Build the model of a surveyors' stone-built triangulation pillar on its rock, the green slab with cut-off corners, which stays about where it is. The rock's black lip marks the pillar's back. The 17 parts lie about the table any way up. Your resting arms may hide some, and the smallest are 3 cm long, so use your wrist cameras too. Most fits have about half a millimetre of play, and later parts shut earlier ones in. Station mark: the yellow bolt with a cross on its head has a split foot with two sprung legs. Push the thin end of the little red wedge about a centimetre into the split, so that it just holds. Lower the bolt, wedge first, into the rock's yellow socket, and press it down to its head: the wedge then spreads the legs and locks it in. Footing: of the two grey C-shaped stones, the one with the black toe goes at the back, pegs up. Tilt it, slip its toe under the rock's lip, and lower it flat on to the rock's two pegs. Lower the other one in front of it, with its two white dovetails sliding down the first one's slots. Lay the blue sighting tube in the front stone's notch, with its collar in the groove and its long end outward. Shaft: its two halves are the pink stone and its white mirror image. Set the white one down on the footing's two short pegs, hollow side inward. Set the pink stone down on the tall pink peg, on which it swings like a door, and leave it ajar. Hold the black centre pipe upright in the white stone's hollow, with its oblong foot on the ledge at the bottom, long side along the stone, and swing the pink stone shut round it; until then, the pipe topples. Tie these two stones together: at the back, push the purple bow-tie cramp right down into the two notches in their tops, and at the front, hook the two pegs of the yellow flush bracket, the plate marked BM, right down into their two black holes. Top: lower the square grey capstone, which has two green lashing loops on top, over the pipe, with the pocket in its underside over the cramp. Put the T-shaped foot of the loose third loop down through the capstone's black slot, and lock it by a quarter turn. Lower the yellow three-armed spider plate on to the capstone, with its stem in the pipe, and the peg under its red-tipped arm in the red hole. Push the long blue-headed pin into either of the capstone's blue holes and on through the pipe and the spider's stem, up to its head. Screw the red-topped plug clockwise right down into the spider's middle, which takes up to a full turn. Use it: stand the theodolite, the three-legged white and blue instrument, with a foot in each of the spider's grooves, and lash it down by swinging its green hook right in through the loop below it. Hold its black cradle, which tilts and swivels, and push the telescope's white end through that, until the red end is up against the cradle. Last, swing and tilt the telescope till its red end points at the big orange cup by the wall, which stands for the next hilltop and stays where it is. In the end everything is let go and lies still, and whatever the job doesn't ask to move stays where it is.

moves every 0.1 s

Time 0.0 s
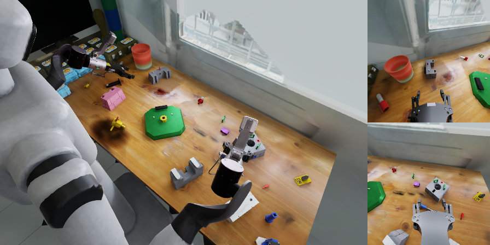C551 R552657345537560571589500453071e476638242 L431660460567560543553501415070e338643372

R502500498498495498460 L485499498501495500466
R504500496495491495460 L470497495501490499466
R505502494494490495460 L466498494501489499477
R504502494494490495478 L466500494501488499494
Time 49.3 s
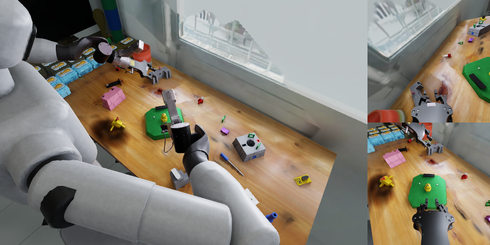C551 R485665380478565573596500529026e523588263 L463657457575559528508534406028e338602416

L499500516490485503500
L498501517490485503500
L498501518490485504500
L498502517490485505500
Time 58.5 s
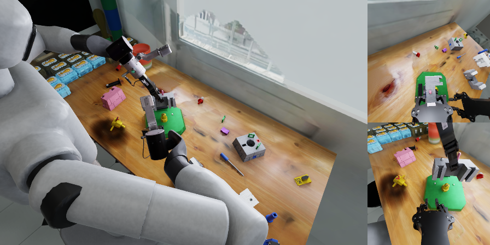C551 R466668376478565573596500529026e522595267 L476654406553585492523477405032e364595426

L501515496
L500517497
L501513499
L501510499
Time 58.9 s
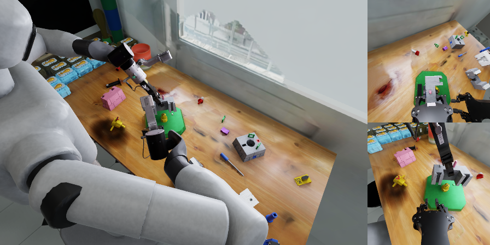C551 R466668376478565573596500529026e522595267 L476660405553585492522477405032e364597425

L501508500
L501507500
L501507500
L501507499
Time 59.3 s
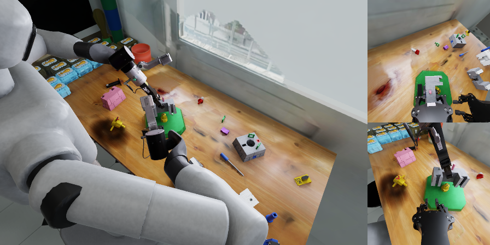C551 R466668376478565573596500529026e522595267 L476663405553585492522477405032e364598425

L501506500
L502503500
L502501500
hold
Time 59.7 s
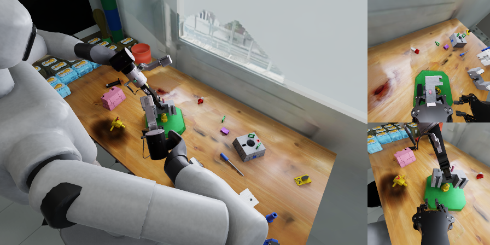C551 R466668376478565573596500529026e522595267 L476664404553585492522477405032e364599425

hold
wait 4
L500502501
L499505501499500500490
L499505501
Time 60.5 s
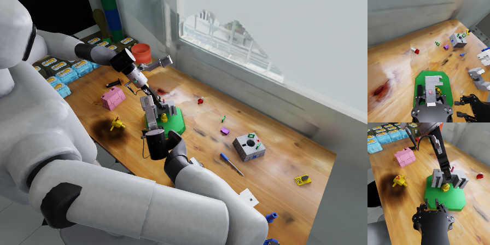C551 R466668376478565573596500529026e522595267 L477665404553584491522477405032e365599425

L499505501
L500506501
L500507500
L499507499
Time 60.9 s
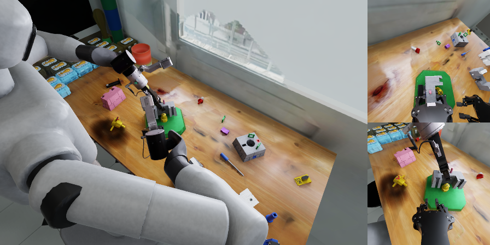C551 R466668376478565573596500529026e522595267 L476668405553584492522477405032e365600424

L499504499
L500503500
L500502500
L500502500
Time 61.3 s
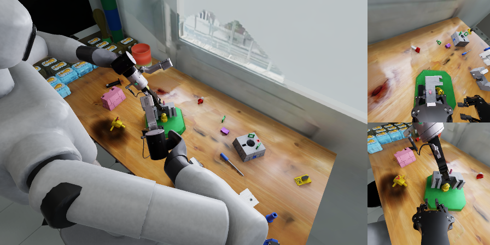C551 R466668376478565573596500529026e522595267 L476669405553585491522477405032e365600424

L500502499
L500502500
L500502499
L499503499
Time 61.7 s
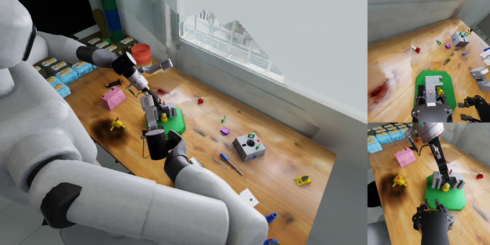C551 R466668376478565573596500529026e522595267 L477669405553584491522477405032e365601424

L499504500501500501490
L500500500500500500490
hold
hold
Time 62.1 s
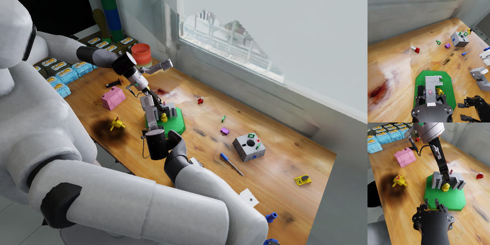C551 R466668376478565573596500529026e522595267 L477669405553584492522477405032e365601424

hold
hold
L498500502501500501490
L496500503502500502490
L496500503
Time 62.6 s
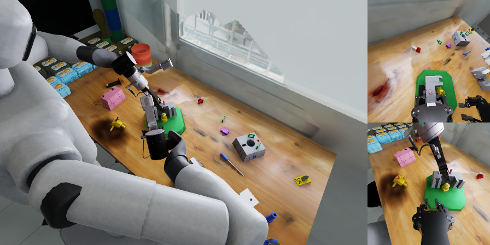C551 R466668376478565573596500529026e522595267 L476669406552585493523478405032e365600424

L498500502
L499501502502500500490
L499501503
L498501502502500501490
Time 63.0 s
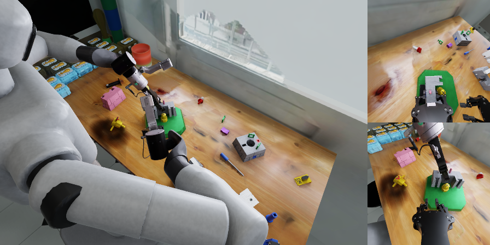C551 R466668376478565573596500529026e522595267 L476669407552585494523480405032e365600424

L498501502502500501490
L499501500504500501490
L500501499506500502490
L500502498507501502490
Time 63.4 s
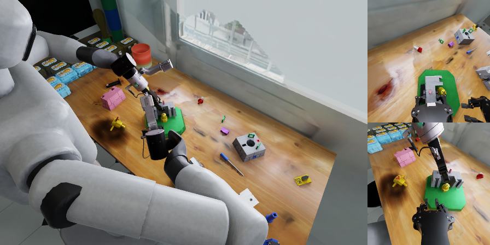C551 R466668376478565573596500529026e522595267 L476669407551586499523486404032e366600424

L500502498507501502490
L500502498506500502490
L500502498506500502490
L500502498506500501490
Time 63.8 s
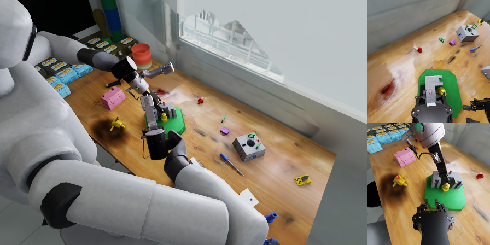C551 R466668376478565573596500529026e522595267 L476670406549587507523494403032e369601424

L500503498506500501490
L499503499505501501490
L499504499504500502490
L499503499
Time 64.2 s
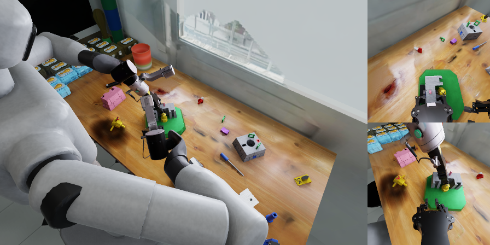C551 R466668376478565573596500529026e522595267 L476670405548587512523500403032e371602424

L499502500
L499502500
L499502500
L499502500
L499502500
L499502500
L499502500
R510494491498498499530 L499502500500501500514
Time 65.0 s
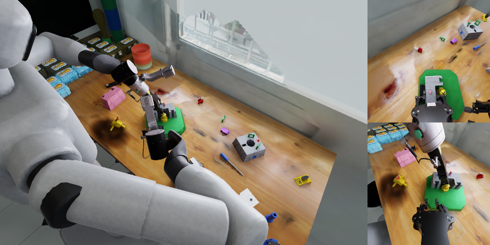C551 R467668375478565572596500530030e522594265 L476670405548587512523501403032e371602424

R520487481495496498530 L499502500500501500510
R525485482496497497521 L499502500500500501508
R525486482496498497505 L498492500
R526488479495497497500 L498483500
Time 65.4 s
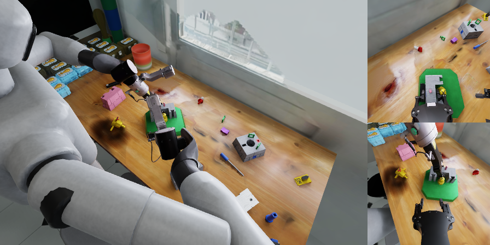C551 R475663366475571566594500535055e521587255 L475669405547588512523501403041e371601424

R525489482496497497500 L500479500
R526489482496498497500 L500478501
R527490479495497497500 L499477499
R526491481495497497500 L500479500
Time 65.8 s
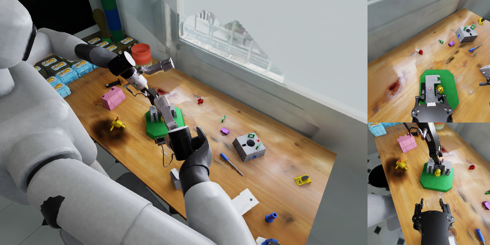C551 R484660358474577559592500540055e517582246 L475661405547588512523500403041e371598425

R527492481495498496500 L500488500
R529493479495497496500 L500495501
R527494481495498497500
R528495480495498497500
